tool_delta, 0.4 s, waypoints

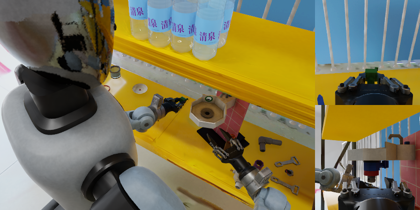R 217 734 573, -48 -11 87, 87 0 49, 59. L 129 867 886, 64 33 70, 74 -1 -67, 26. Camera 924, 0 71 70, 100 0 0

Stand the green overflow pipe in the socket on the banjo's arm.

R501501500500500500501 L503498498500500500490
